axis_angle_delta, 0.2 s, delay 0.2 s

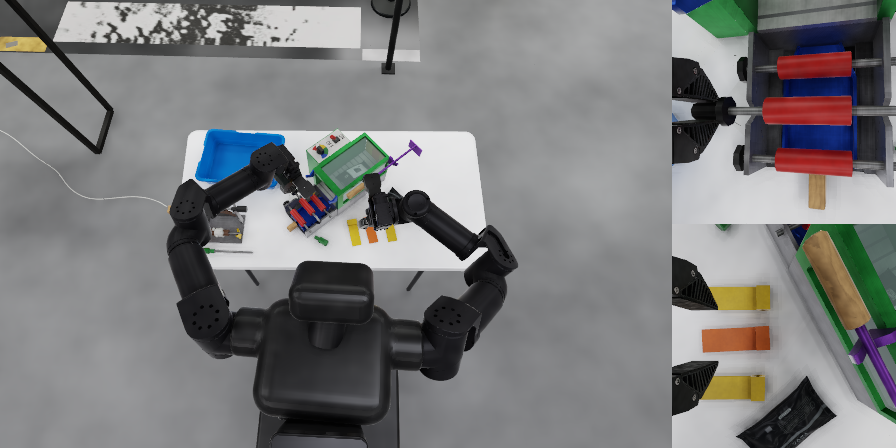R 413 -124 130, 19 5 -98, 25 -97 0, 50. L 555 188 99, 21 7 -98, -68 73 -9, 17. Camera -40 -22 1294, 36 2 -93, 6 -100 0

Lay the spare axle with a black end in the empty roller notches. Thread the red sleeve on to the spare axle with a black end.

right position: -0.1 -0.1 0.0; rotation: -0.89 -0.10 -0.45 0.2; gripper: 5.1
left position: 0.0 -0.1 -2.2; rotation: 0.47 0.44 0.76 0.1; gripper: 0.0
